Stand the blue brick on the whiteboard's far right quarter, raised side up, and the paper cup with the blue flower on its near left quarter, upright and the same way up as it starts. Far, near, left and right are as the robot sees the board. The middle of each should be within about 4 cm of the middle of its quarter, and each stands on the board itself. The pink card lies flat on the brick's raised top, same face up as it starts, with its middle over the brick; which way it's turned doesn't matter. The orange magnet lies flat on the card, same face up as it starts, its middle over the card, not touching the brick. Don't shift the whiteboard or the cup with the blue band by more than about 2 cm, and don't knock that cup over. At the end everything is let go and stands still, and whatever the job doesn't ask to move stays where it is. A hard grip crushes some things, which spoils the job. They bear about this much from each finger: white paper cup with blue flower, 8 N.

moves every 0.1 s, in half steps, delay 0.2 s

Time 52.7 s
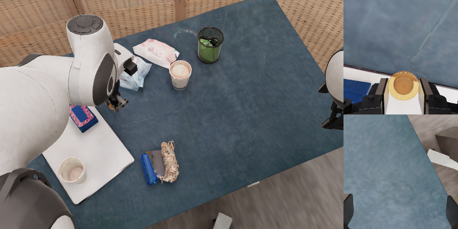C564 R586647322500600500485500401085e577563204 L447690347497600499575502434027e450565247

L391526506502520492490
L417538504502516492490
L455546508502512492490
L484550518504508493490
L501540523506506494490
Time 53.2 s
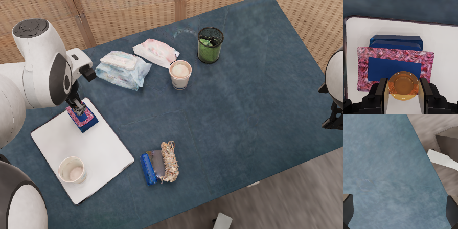C564 R586647322500600500485500401085e577563204 L424694345497600497569500427027e444567249

L505530525508506494490
L505518525508504494490
L503512524508504494490
L503508524508504494490
L503508524508504494490
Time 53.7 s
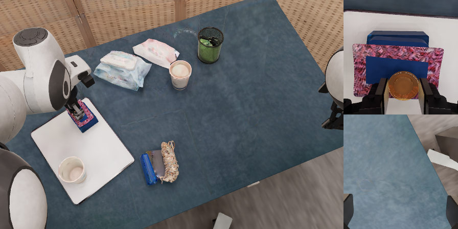C564 R586647322500600500485500401085e577563204 L424700345498600496568498427027e442569252

L503508522508504494490
L503508522508504494490
L503506522508504494490
L503506522510504495490
L503504522510504495490
L503504518508502496490
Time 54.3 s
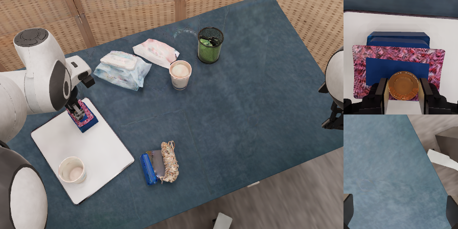C564 R586647322500600500485500401085e577563204 L424700345498600496568499426027e442569253

L501504509
L501502504
hold
hold
hold
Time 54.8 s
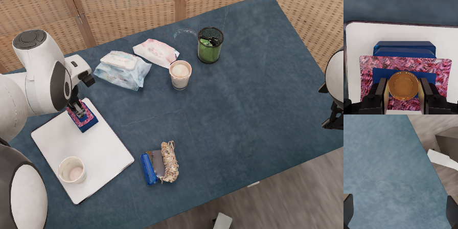C564 R586647322500600500485500401085e577563204 L424701348500600500567500425027e442570253

hold
hold
L501500498498500499519
L501498498498500499519
L501498498498500499519
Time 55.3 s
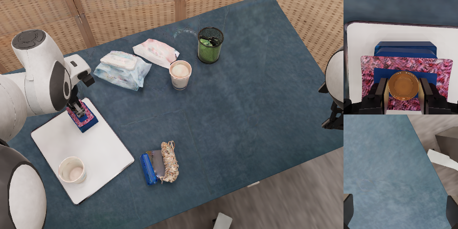C564 R586647322500600500485500401085e577563204 L424701348500600500567500425027e441570253

L499498497498500499512
hold
L499498497
L501484498
L501470498
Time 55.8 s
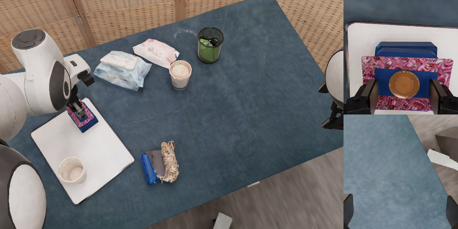C564 R586647322500600500485500401085e577563204 L424701348500600500567500426047e441570253

L501436496
L501406490
L504378474500500500539
L507362458501500503539
L511376440501500503536
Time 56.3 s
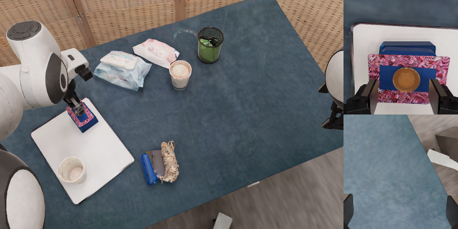C564 R586647322500600500485500401085e577563204 L424694349501600499567499426048e442568250

L514396427499500502527
L515430423500500500519
L512454424500500500510
L509478440
L507490454
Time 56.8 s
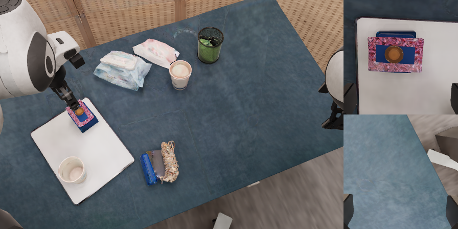C564 R586647322500600500485500401085e577563204 L426673343501600500566500425085e446560237

L505498466
L504500474
L504498476
L503498478
L502496482
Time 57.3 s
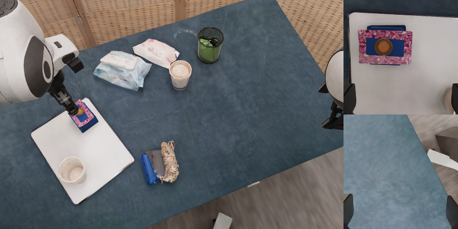C564 R586647322500600500485500401085e577563204 L426672339501600500566499425085e448559233

L500496487
L500496494
hold
hold
L498504506
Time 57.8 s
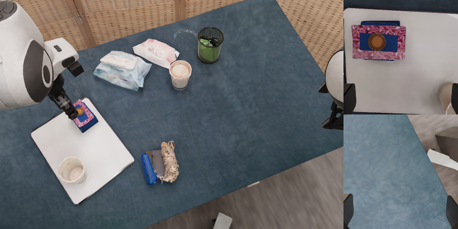C564 R586647322500600500485500401085e577563204 L427671336500600500567500425085e448558231

L498504506
L498504506
L498504506
L499504504
L499504504
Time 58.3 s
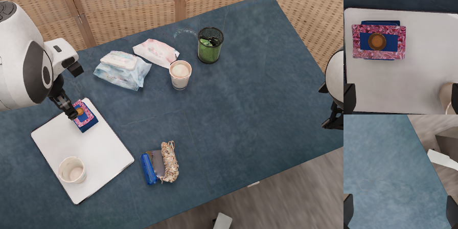C564 R586647322500600500485500401085e577563204 L427671336500600500567500425085e449558230

L499504504
L499504504
L499502504
L501502504
L501500504
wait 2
L499498502
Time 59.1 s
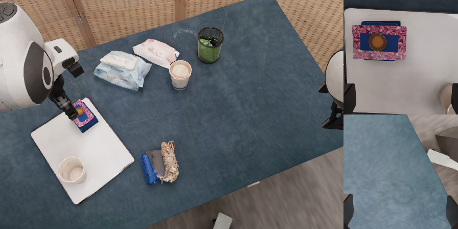C564 R586647322500600500485500401085e577563204 L427672336500600500567500425085e448558231

L499498502
L499498502
L499498502
L499498502
hold
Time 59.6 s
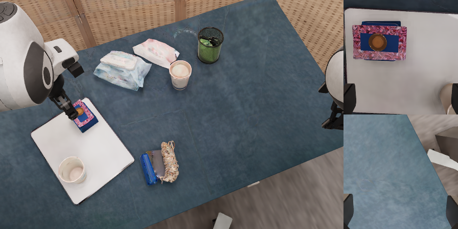C564 R586647322500600500485500401085e577563204 L427672337500600500567500425085e448558231

hold
hold
hold
hold
hold
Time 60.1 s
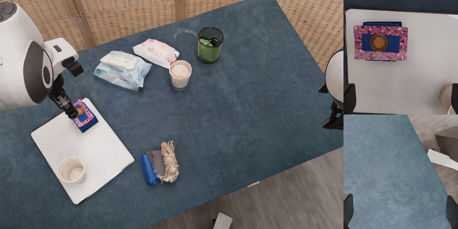C564 R586647322500600500485500401085e577563204 L427672337500600501567500425085e448558231

done
